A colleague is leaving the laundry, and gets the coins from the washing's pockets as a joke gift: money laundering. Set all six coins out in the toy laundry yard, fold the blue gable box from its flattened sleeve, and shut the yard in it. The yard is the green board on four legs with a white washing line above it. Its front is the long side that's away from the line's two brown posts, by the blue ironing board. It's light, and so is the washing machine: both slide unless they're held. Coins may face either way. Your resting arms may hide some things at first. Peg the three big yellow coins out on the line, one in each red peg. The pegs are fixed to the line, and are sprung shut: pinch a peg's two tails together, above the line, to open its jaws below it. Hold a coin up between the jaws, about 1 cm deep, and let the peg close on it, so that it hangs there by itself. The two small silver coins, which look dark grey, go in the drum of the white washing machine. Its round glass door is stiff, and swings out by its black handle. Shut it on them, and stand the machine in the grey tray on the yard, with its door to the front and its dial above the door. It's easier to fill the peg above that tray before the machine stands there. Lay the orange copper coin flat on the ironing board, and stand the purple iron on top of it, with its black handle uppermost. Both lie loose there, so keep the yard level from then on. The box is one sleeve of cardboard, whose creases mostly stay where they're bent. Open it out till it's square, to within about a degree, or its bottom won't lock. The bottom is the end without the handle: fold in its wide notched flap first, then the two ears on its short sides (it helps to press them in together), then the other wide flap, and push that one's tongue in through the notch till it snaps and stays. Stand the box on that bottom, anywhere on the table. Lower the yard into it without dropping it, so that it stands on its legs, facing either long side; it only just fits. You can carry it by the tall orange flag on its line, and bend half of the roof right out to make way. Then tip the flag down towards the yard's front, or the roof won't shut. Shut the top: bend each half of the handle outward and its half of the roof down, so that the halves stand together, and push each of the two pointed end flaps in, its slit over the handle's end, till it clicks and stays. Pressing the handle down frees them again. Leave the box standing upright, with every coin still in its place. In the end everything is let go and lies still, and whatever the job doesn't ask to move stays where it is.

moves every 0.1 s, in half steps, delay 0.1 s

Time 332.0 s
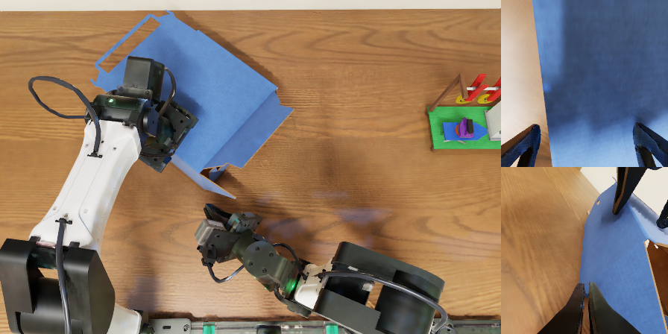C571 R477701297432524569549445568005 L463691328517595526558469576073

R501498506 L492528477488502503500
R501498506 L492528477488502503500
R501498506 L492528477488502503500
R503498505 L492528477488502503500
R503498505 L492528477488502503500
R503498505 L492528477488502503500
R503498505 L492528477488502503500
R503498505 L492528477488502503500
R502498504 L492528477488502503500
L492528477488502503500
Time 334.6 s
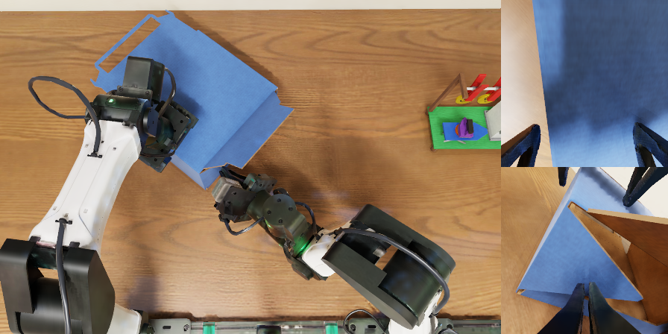C571 R484700317433524570550444567005 L463691328517595526558469576073

R487500510 L492528477488502503500
R494500505 L492528477488502503500
R495500504 L492528477488502503500
R522500494493500503500 L492528477488502503500
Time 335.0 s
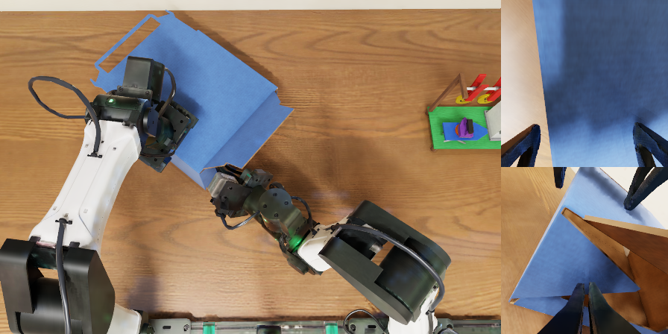C571 R482700318433524570549444567005 L463691328517595526558469576073

R549500486487502506500 L492528477488502503500
R574498478480504509500 L492528477488502503500
R579486471476504516500 L492528477488502503500
R575478476470504521500 L492528477488502503500
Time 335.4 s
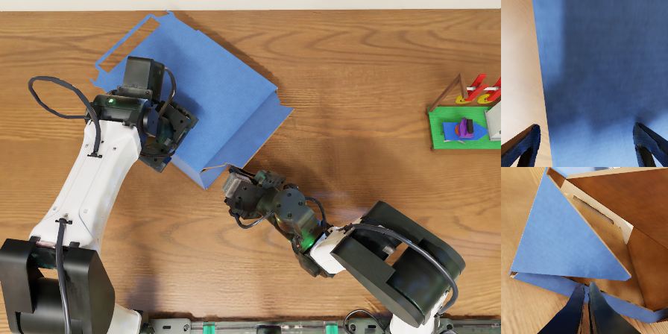C571 R493701317434528570552449569005 L463691328517595526558469576073

R573480476465504523500 L492528477488502503500
R565478483462506527500 L492528477488502503500
R554476483460506528500 L492528477488502503500
R530482484469502524500 L492528477488502503500
